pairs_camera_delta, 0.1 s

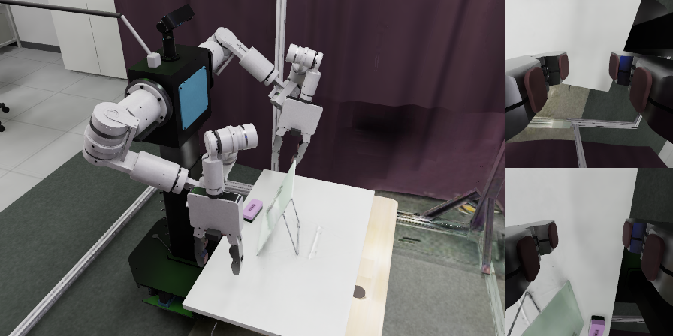R -103 306 1370, 0 83 56, -94 -18 28, 101. L 136 -27 1847, -24 84 48, -97 -24 -6, 71. Camera 1131, 0 -83 -56

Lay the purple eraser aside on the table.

R: position x=+0 y=+0 z=+0 rotation rx=+0.0 ry=+0.1 rz=+0.1 | L: position x=-4 y=+4 z=-5 rotation rx=-0.5 ry=+0.9 rz=+0.3 grip=-1
